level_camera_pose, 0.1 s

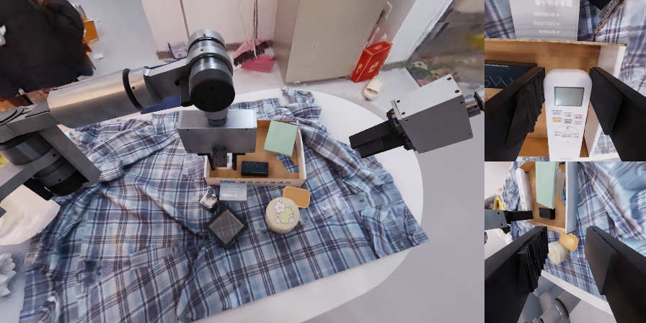R 250 399 272, -71 71 2, 71 71 -2, 36. L -44 482 278, 1 100 1, -100 1 -1, 42. Base. Head 0 60. Camera 537, 0 86 50, 100 0 0
R562600318429571502571571498036 L489621319501600501400501499042 B500500500 E500500

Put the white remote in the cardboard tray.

R563600318429571502571571498037 L490626319501600501400501499030
